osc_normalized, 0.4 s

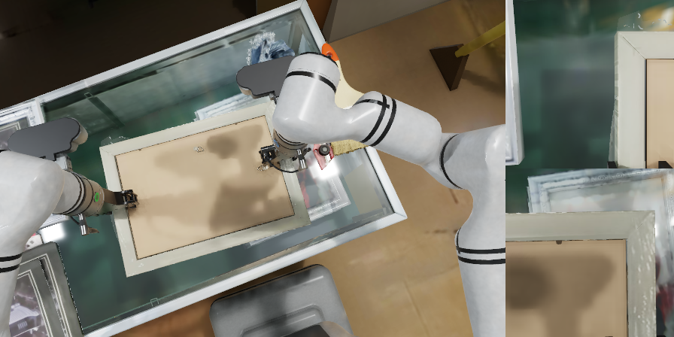R 382 -111 32, 0 1 -100, -8 -100 -1, 41. L 404 207 32, 1 -1 -100, -9 -100 1, 41. Camera 248 1 755, 18 -7 -98, -36 -93 0

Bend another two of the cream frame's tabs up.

[0.004, -0.007, -0.002, 0.001, -0.001, 0.000, 0.34, 0.003, -0.003, -0.002, -0.010, 0.007, -0.006, 0.31]
